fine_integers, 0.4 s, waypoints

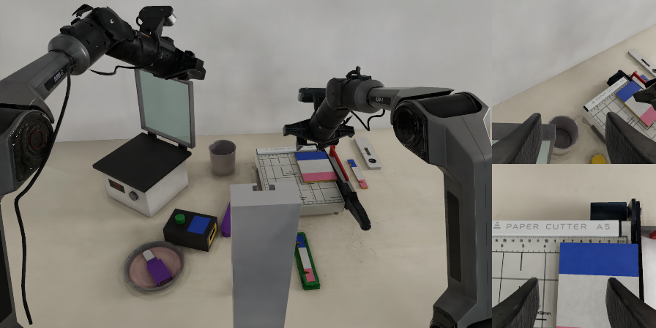R 518 -200 64, 47 12 -87, 4 -99 -12, 48. L 513 70 267, 57 -58 -58, -61 -77 16, 45. Camera -227 20 603, 78 -7 -62, -9 -100 0
51826,-20041,6415,-29265,-138,-7423,4833,51303,6979,26721,23608,-7187,11127,4491

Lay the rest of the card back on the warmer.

52021,-20236,6825,-29166,194,-7403,4850,55240,14827,28059,23965,-7786,13055,4542
